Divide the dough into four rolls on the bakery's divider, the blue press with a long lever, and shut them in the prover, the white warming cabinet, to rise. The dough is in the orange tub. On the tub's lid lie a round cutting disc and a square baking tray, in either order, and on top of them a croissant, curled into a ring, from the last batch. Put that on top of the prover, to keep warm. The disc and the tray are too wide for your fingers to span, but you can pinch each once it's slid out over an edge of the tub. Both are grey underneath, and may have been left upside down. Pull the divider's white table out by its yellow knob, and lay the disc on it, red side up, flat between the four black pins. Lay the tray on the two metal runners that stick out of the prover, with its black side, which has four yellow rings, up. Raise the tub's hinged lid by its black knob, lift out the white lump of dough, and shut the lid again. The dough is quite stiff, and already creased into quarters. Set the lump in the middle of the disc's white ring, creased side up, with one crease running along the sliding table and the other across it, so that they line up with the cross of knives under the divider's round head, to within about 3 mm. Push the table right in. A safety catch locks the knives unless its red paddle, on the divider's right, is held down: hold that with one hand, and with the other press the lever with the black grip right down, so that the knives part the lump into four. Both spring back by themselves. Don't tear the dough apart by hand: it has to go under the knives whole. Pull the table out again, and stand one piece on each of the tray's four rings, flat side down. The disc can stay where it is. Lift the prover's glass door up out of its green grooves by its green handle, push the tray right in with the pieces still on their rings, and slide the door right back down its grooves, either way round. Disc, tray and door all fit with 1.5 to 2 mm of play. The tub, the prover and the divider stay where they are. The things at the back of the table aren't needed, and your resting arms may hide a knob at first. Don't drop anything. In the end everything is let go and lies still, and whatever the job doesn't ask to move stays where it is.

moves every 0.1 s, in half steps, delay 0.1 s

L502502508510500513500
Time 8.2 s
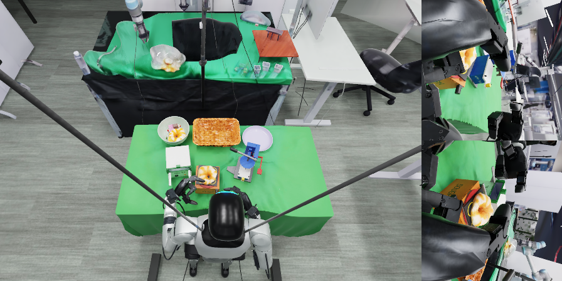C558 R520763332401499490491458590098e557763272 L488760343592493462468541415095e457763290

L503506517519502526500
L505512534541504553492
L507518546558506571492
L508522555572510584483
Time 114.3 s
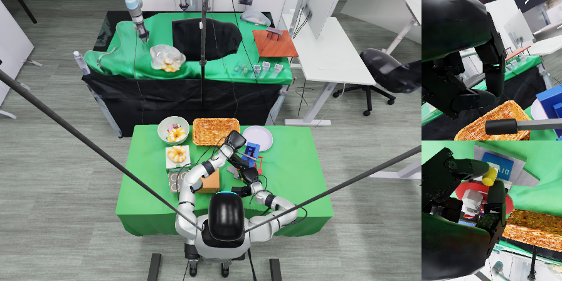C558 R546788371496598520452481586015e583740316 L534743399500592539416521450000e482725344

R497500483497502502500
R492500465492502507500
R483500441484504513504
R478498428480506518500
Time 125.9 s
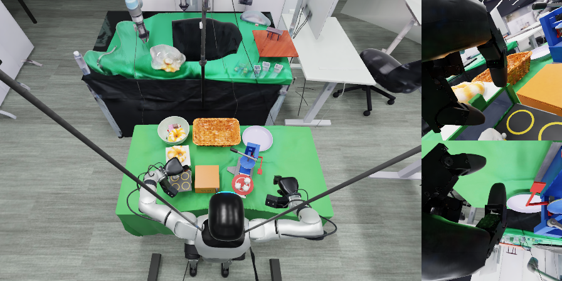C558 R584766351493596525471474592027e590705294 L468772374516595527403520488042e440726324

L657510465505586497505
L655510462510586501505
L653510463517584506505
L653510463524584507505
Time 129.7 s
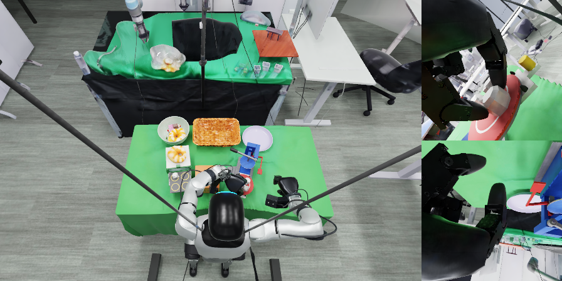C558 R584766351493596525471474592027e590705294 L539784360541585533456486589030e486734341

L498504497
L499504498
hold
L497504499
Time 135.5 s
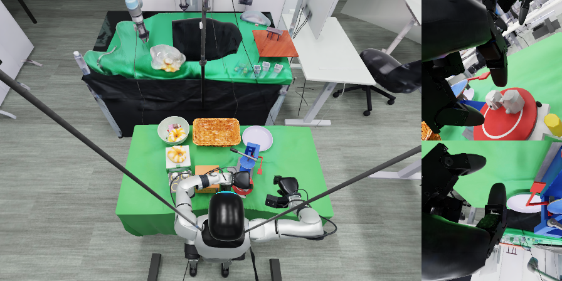C558 R584766351493596525471474592027e590705294 L544775357510596525406501533043e475738341

L527498492498494501500
L514500497
L508498493
L506498494
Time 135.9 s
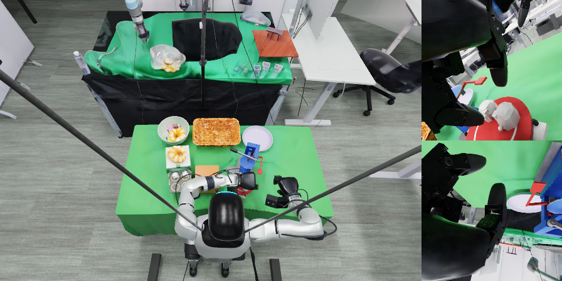C558 R584766351493596525471474592027e590705294 L548775356508596525404500529043e480739340

L507498492
L507498492
L506498494
L504498495
L503498496
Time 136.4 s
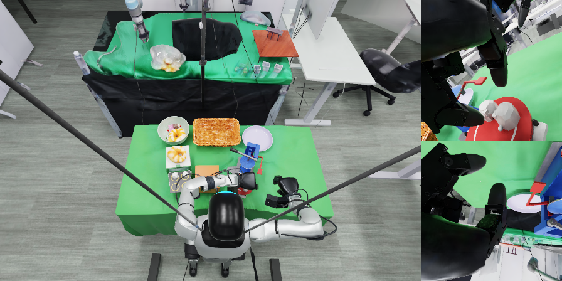C558 R584766351493596525471474592028e590705294 L548775356508596525404500529043e480739340

hold
hold
hold
hold
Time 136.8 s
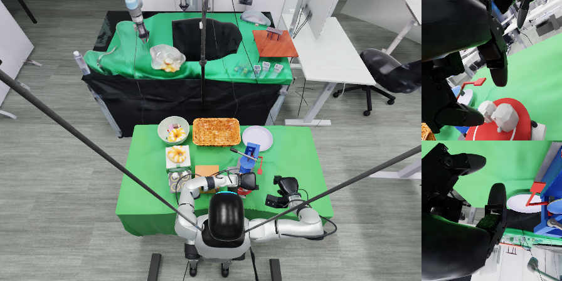C558 R584766351493596525471474592028e590705294 L549775356508596525404500529043e481739340

L501518502
L504534503499498498500
L501546506
L498550508
L496542509
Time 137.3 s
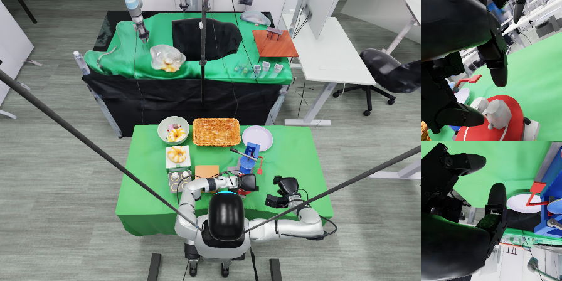C558 R584766351493596525471474592028e590705294 L550780355509597524404502529043e482741339

L497536506
L495522503
L496514500
L495510498499500503474
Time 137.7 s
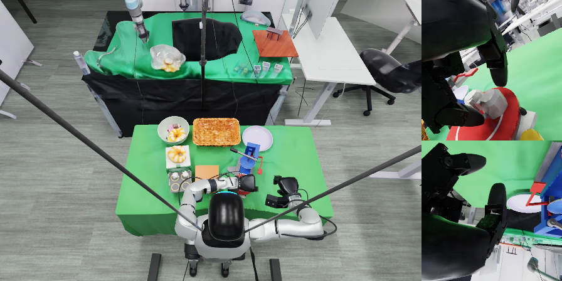C558 R584766351493596525471474592028e590705294 L550784356509596525404502528044e484742338

L496508500499500503474
L496508500499500503482
L496508500501500502489
L496508500501500502489
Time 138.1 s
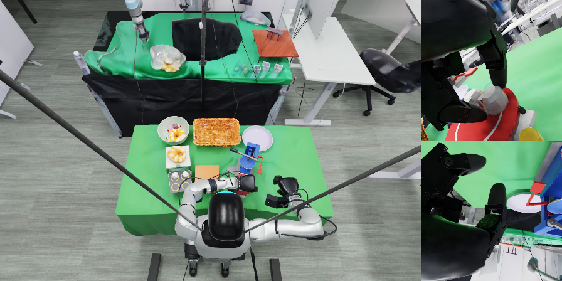C558 R584766351493596525471474592028e590705294 L550784356510596525404502529035e484742338

L496506500501500502489
L495506498
L496506497
L498506497
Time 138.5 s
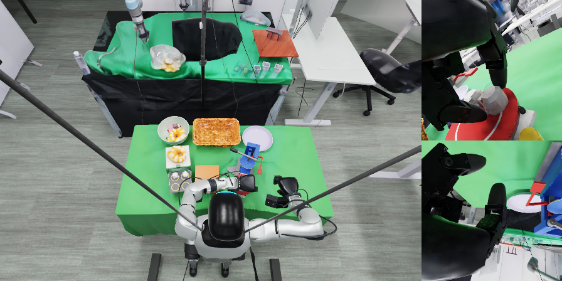C558 R584766351493596525471474592028e590705294 L550784357510596525404502529035e484742338

L498506497
L496506497
L496506497
L495486498
L493464499
L484444500
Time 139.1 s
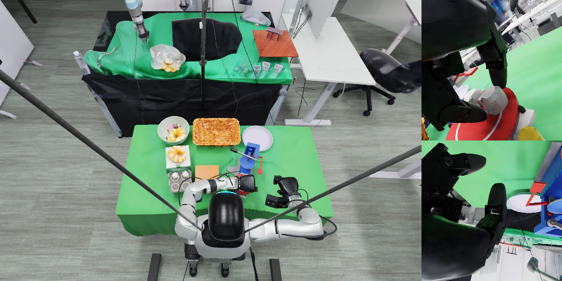C558 R584766351493596525471474592028e590705294 L549784356508596525404500529035e483742339

L480426504497502495490
L433440507495504496490
L394454506494508494490
L367472503496504493490
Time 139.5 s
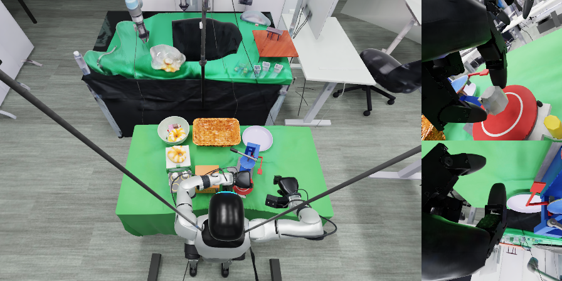C558 R584766351493596525471474592028e590705294 L535775360506597524404499527035e470737339

L363480496497502490490
L360486495500494491490
L359486498501488490490
L359486501502478492490
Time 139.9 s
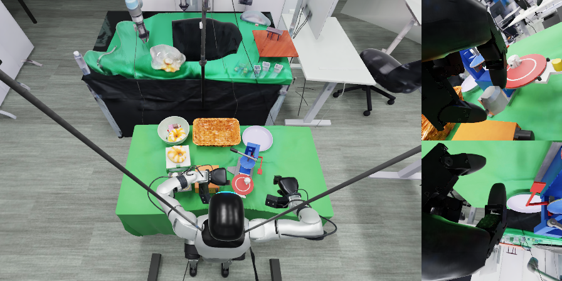C558 R584766351493596525471474592028e590705294 L510775361505597522402500522035e450733333

L357486502503470494490
L355486503504460495490
L354488505505456497490
L357490506507450496490
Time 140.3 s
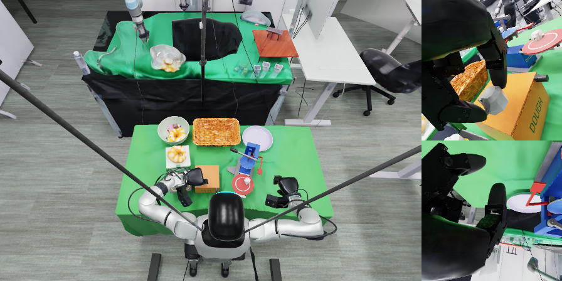C558 R584766351493596525471474592028e590705294 L481776360500597522400500500035e436726319

L359494510507446496490
L385510511508454498490
L413522512508464498490
L449530510508478498490
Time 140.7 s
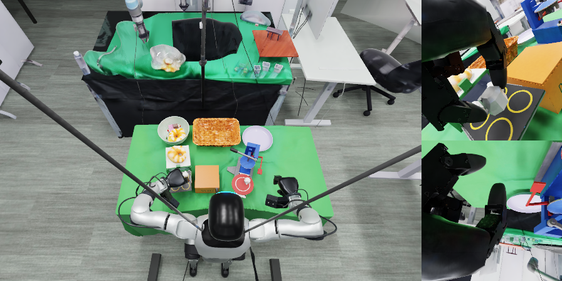C558 R584766351493596525471474592028e590705294 L459777360495597523404501473035e432721310

L472534507504488500490
L487528505504496503490
L488522502
L488512502
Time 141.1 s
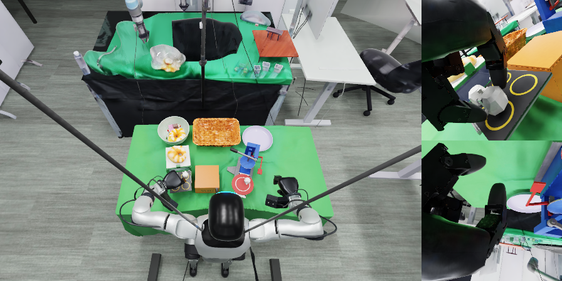C558 R584766351493596525471474592028e590705294 L456783361494597525406503467035e432724310

L488504502
L489500501501498502516
L491498500500498500516
L491498500501498502511
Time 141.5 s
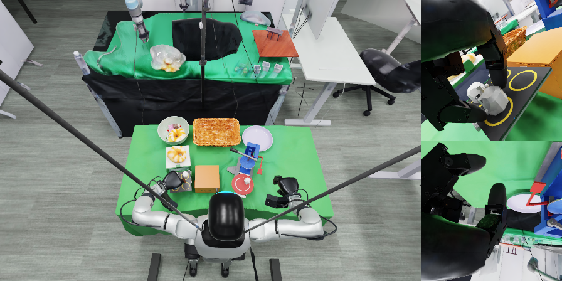C558 R584766351493596525471474592028e590705294 L455784361494597525406503467036e433725311

L494498501501498502508
L494498501503498501506
L494498501501498502506
L496498500500498500505
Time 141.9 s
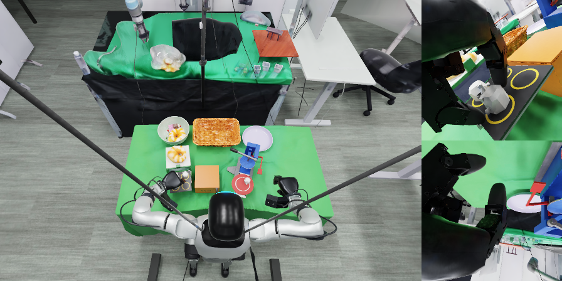C558 R584766351493596525471474592028e590705294 L454784361493597525406502466040e433725311

L498498501500498500505
L498498501500500500505
hold
hold
hold
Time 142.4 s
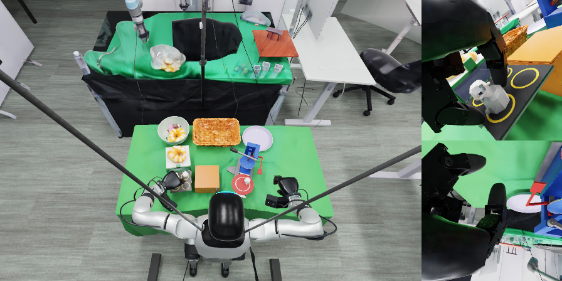C558 R584766351493596525471474592028e590705294 L454784361493597525406502466041e433725310

hold
L501480502
L501460502
L512442500
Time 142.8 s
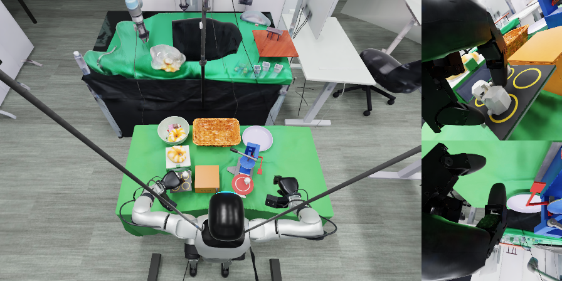C558 R584766351493596525471474592028e590705294 L453781361492596525406501465041e432723310

L525438500499504494500
L571454504498520485500
L611472510497536479500
L643490510499546478505
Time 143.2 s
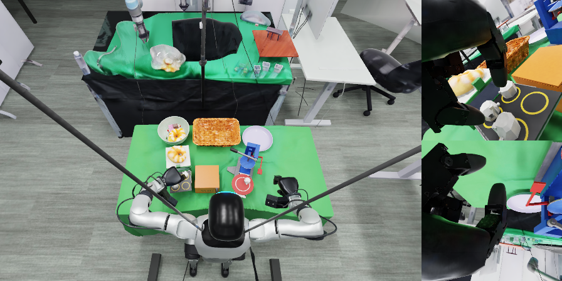C558 R584766351493596525471474592028e590705294 L463773363501597525404507474041e433721311

L651500508501550481505
L657508507504548486505
L655508508508546489505
L652510510511538496505
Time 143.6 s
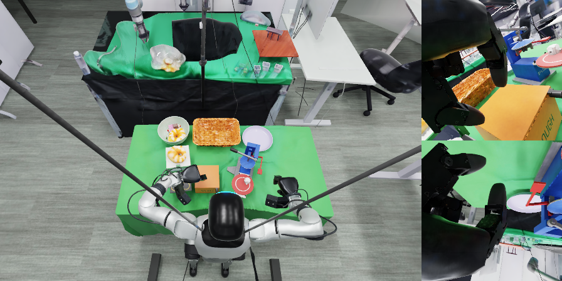C558 R584766351493596525471474592028e590705294 L488773364518595524402519501042e438730320

L651510508514534501505
L651510508519526505505
L652508510521522509505
L651506508525514511505
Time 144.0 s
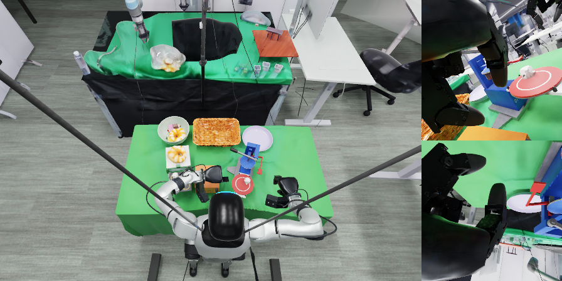C558 R584766351493596525471474592028e590705294 L516774365525593527405519523043e453738332

L651506508528508514505
L631504505528498514500
L611500507527494515500
L578498505522492511500
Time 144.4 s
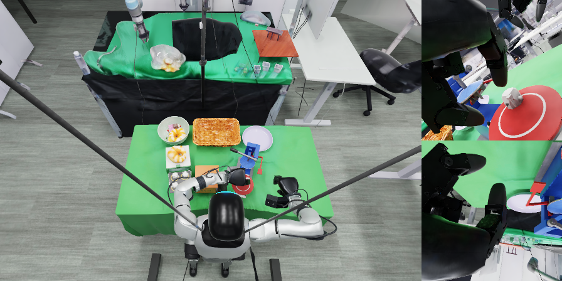C558 R584766351493596525471474592028e590705294 L542776364520590539405508530043e473742339

L558496505518492508500
L534496499512498505500
L519494501508500502500
L513492495504504500500
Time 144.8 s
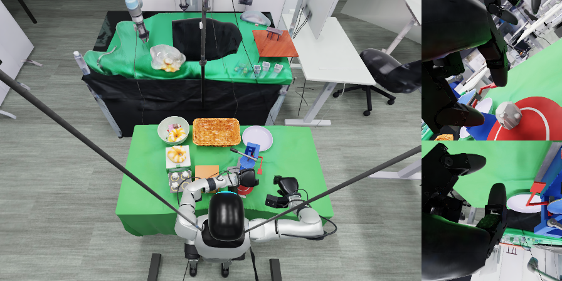C558 R584766351493596525471474592028e590705294 L550776365513588546403501526043e482742339

L511492496
L510490494
L510490494
L510492492
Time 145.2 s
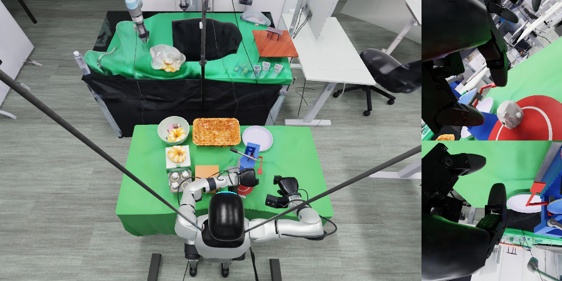C558 R584766351493596525471474592028e590705294 L550776366513587547403501526043e483742339

L507494496
L505496497
hold
hold
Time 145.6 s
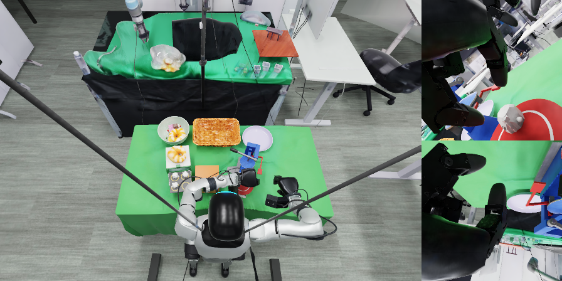C558 R584766351493596525471474592028e590705294 L551775365514587548404501527043e483741339

hold
L501514502
L502528503502502499500
L500540509
L497546511
L496542509
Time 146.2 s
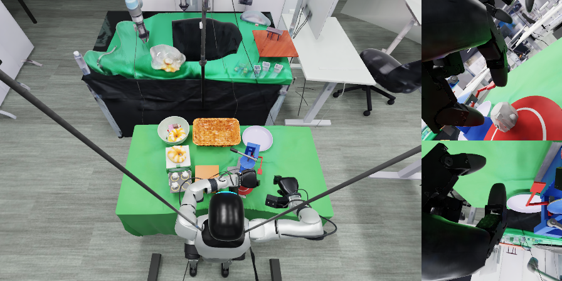C558 R584766351493596525471474592028e590705294 L552779366516586549404501528043e485742338

L493534508
L494528506
L496524505
L495518503
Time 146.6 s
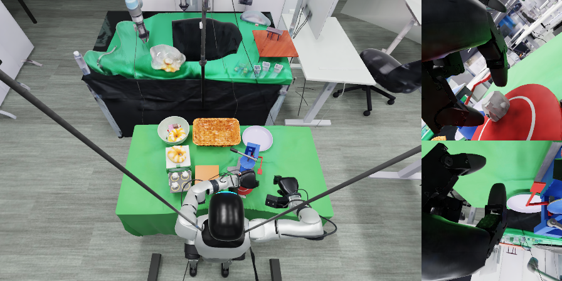C558 R584766351493596525471474592028e590705294 L553783367516586549404501528043e487744337

L495512503
L495510498498500501475
L495510498497500502475
L496508497498500501482
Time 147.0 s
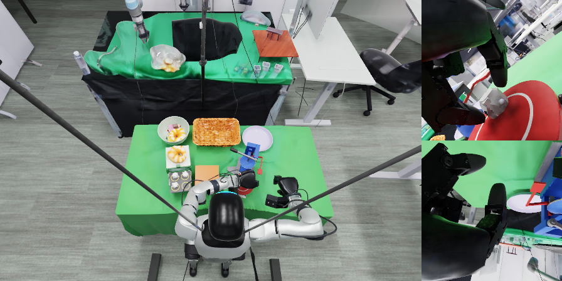C558 R584766351493596525471474592028e590705294 L552784367516586549404501528035e488744336

L495508498499500503492
L496508500499500503495
L496508500499498503495
L495508498499498503495
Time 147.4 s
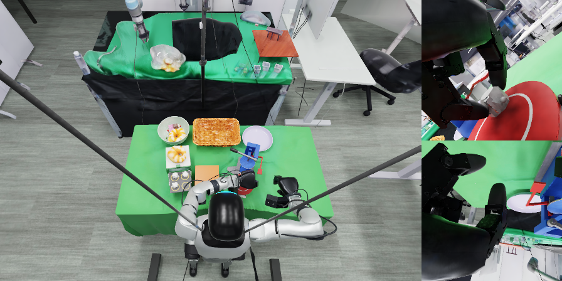C558 R584766351493596525471474592028e590705294 L553784367516586549404502528028e488744336

L495506498499500503505
L496506497
L498506497
L498506497
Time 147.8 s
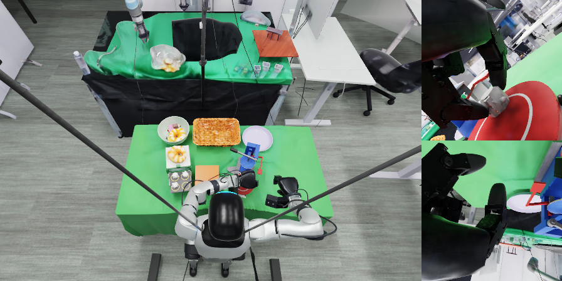C558 R584766351493596525471474592028e590705294 L553784367516585549404502528028e488744336

L497506499
L495484498
L495462498
L489442492496498500500
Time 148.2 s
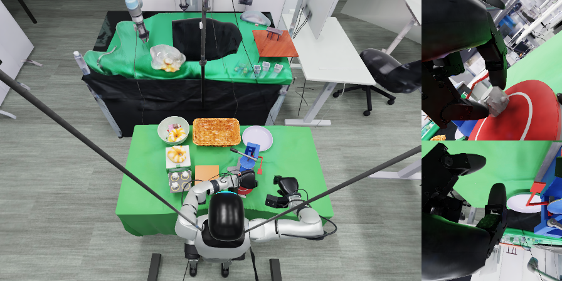C558 R584766351493596525471474592028e590705294 L552784367514586549404500528028e486744337

L484426500497494495500
L440438499498480492500
L398454502498468492500
L364466502500454488500
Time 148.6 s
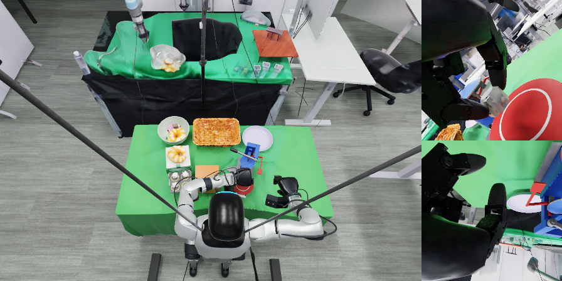C558 R584766351493596525471474592028e590705294 L541778368506588548402497519028e476742338

L359468498503448489500
L355470498509440491500
L355468498511436491500
L352468497511432491500
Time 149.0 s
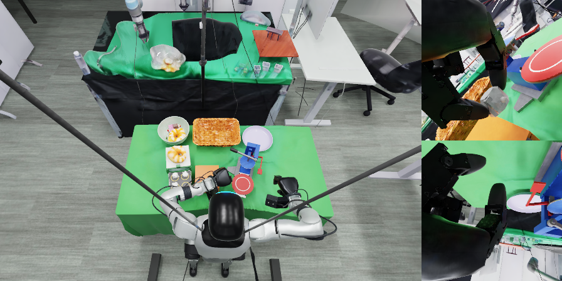C558 R584766351493596525471474592028e590705294 L508779366487589544402496479028e451744326

L352468497512428493500
L356472496515430494500
L357476497516430496500
L383490499516444496500
